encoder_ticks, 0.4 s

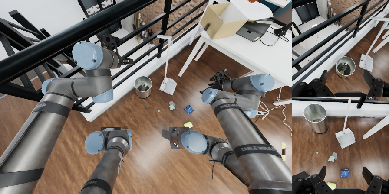R joints -105 -74 -137 -41 102 -51, 357 -461 715, 34 12 -93, 58 -81 11, 88. L joints -88 -67 -126 -39 83 2, 464 132 882, 61 -10 -79, -7 -100 7, 88. Camera 78 -7 1322, 33 0 -94, -1 -100 0
848,1210,484,1581,3208,1468,88,1051,1282,613,1601,2995,2074,88

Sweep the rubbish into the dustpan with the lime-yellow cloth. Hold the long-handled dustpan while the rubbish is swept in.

821,1156,463,1637,3215,1391,88,1006,1236,610,1664,3012,2038,88
